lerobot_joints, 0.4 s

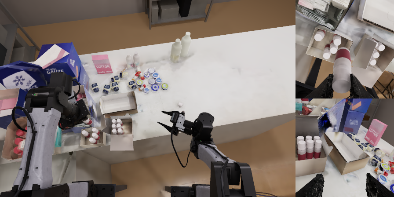R joints -1 88 25 46 -67 -31, 312 -78 156, 39 91 -12, 90 -35 26, 49. L joints 5 88 93 -89 4 -27, 274 244 231, 12 -5 -99, 52 -85 10, 21. Camera 52 -23 878, 44 1 -90, 3 -100 0
{"right_j1.pos": -0.8, "right_j2.pos": 88.0, "right_j3.pos": 25.1, "right_j4.pos": 46.3, "right_j5.pos": -67.4, "right_j6.pos": -30.6, "right_grip.pos": 52, "left_j1.pos": 4.8, "left_j2.pos": 87.6, "left_j3.pos": 93.4, "left_j4.pos": -88.9, "left_j5.pos": 3.7, "left_j6.pos": -27.3, "left_grip.pos": 22}

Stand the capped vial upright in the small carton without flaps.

{"right_j1.pos": -0.8, "right_j2.pos": 88.0, "right_j3.pos": 25.1, "right_j4.pos": 46.3, "right_j5.pos": -67.4, "right_j6.pos": -30.6, "right_grip.pos": 53, "left_j1.pos": 8.6, "left_j2.pos": 84.9, "left_j3.pos": 82.2, "left_j4.pos": -84.7, "left_j5.pos": 0.4, "left_j6.pos": -52.5, "left_grip.pos": 11}
